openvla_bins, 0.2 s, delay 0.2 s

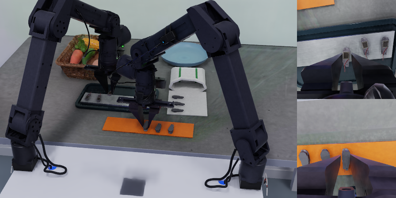R -9 76 1270, 0 85 53, -98 -10 17, 15. L -129 -28 1393, 0 86 52, -96 -15 24, 13. Camera 761, 0 -85 -53

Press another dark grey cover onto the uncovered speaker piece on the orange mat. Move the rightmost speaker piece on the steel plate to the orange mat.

128 128 128 128 128 128 26 128 128 128 128 128 128 24
